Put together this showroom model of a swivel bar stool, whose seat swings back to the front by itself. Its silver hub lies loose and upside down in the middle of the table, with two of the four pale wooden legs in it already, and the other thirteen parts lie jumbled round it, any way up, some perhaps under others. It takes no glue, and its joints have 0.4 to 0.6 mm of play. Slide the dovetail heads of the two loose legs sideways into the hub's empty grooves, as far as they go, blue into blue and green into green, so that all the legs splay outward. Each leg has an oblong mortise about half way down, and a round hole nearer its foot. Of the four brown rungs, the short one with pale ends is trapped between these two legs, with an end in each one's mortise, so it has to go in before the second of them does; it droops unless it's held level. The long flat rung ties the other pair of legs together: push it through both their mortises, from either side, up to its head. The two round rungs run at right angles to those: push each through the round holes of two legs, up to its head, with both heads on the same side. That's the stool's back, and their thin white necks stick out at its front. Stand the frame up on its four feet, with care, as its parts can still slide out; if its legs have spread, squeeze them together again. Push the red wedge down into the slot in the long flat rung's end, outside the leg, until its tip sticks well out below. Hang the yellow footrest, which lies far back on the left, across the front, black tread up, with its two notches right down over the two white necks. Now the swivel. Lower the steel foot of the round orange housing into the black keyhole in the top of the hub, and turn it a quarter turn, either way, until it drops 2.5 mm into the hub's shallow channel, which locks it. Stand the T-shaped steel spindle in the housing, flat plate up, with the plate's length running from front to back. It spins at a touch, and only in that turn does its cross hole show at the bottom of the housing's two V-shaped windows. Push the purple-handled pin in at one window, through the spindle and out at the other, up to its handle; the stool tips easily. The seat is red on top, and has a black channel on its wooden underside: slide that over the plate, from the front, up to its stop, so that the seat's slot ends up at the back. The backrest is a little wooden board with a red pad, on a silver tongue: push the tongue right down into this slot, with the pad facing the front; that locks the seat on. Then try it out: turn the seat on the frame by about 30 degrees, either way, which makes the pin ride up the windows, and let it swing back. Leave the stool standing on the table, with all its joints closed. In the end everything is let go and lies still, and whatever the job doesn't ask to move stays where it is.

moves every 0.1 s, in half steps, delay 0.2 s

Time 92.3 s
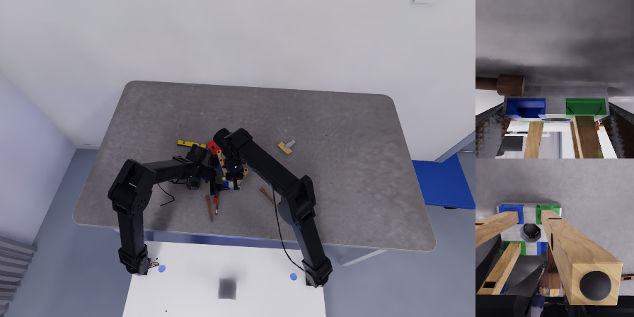C560 R490724356492600499508500400012 L490743365574567505491502600078

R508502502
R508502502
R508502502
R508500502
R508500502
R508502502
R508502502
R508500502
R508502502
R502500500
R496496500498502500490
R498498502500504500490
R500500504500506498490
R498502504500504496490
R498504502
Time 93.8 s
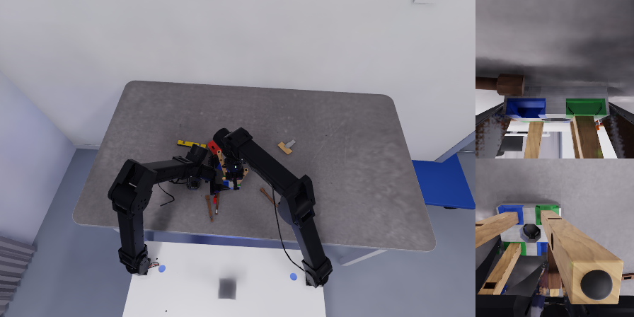C560 R490724356492600499507499400012 L490743365575566505491502600078

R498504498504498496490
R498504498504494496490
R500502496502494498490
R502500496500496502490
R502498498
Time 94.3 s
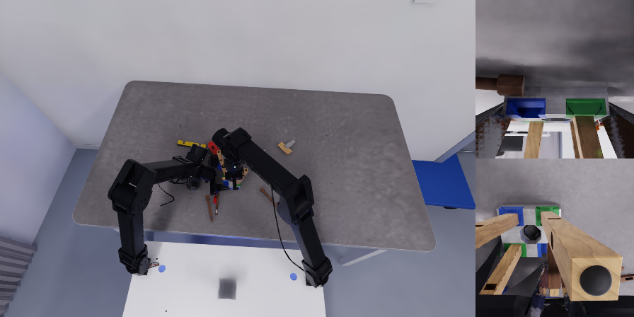C560 R490724356493600499507500400012 L490743365575566505491502600078

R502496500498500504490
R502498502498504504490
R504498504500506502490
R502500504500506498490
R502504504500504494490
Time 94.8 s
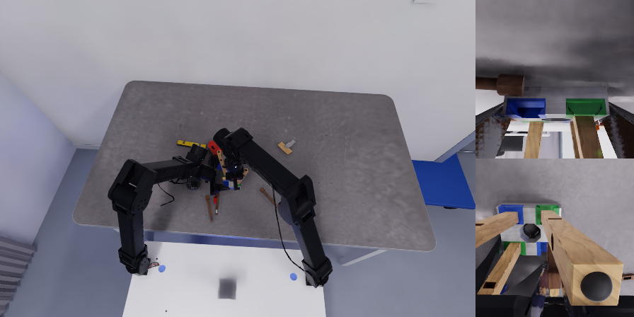C560 R490724356491600499508500400012 L490743365575566505491502600078

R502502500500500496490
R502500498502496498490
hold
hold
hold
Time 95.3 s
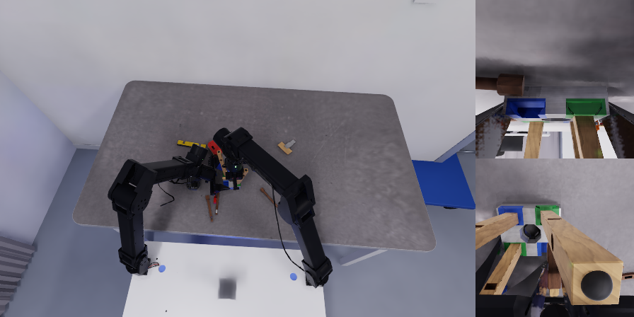C560 R490724356492600499507499400012 L490743365575566505491502600078

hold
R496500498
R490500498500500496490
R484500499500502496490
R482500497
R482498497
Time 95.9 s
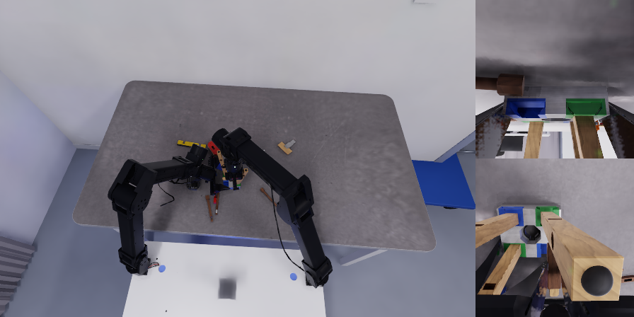C560 R490724356496600499507499400012 L490743365575566505491502600078

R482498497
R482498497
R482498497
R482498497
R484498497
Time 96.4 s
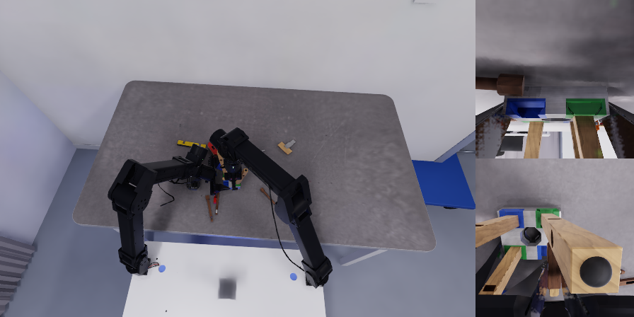C560 R490724356497600500507500400012 L490743365575566505491502600078

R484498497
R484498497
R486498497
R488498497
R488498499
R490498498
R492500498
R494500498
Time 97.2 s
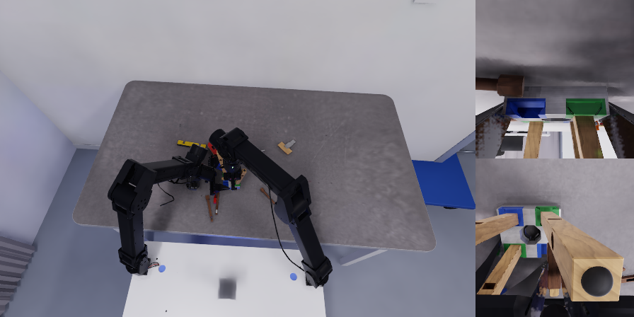C560 R489724356496600500506500400012 L489743365575566505491502600078

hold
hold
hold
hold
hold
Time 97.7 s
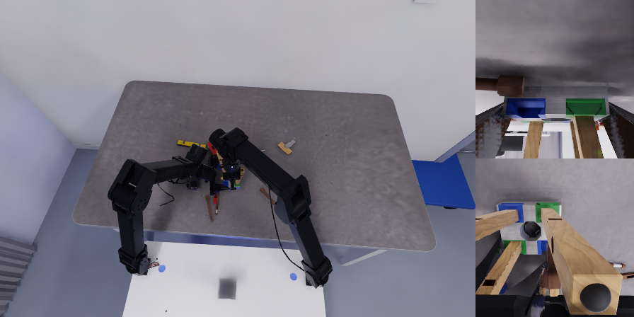C560 R489724356494600499506500400012 L489743365575567505491502600078

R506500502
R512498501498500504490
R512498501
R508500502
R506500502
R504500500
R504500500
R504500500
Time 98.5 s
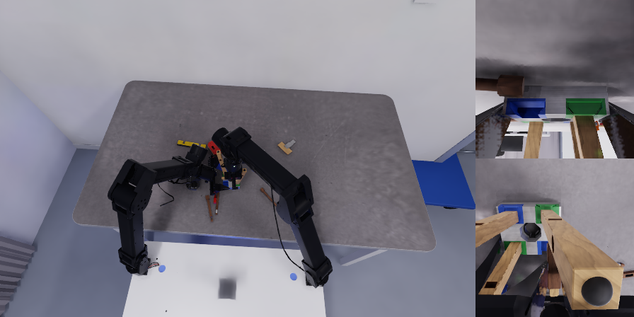C560 R490724356492600499506499400012 L489743365574567505491502600078

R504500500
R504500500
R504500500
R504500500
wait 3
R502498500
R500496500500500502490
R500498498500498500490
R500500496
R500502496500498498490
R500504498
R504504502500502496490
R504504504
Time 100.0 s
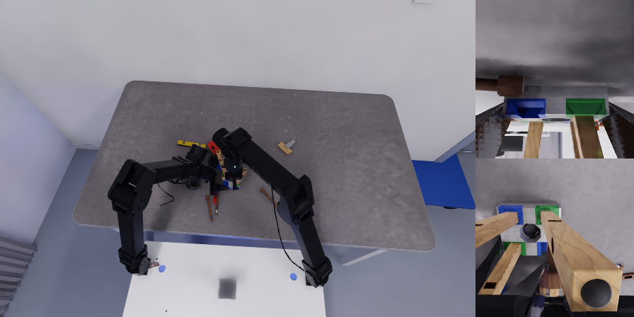C560 R490724356493600499507499400012 L489743365574567505491502600078

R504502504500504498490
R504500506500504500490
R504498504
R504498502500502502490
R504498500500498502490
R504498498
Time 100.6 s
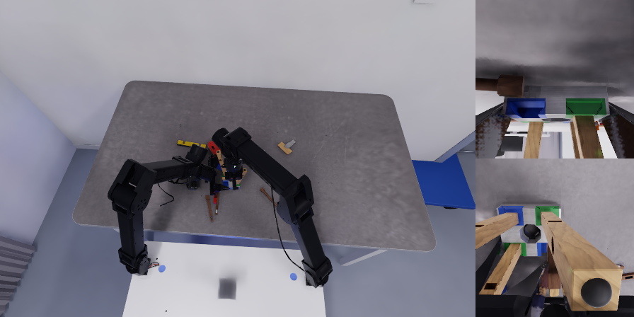C560 R490724356493600499507499400012 L489743365574567505491502600078

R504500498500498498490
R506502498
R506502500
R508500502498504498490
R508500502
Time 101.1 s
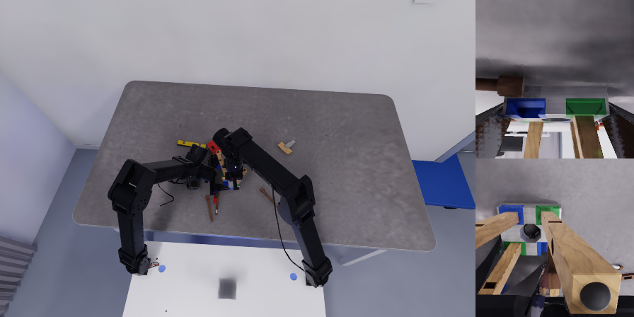C560 R490724356492600499508500400012 L489743365574567505491502600078

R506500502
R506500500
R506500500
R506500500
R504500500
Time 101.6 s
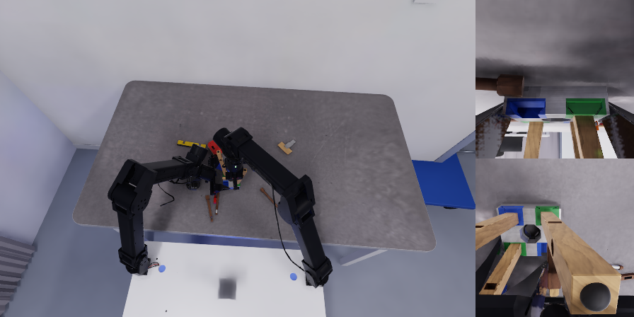C560 R490724356492600499507499400012 L489743365574567505491502600078

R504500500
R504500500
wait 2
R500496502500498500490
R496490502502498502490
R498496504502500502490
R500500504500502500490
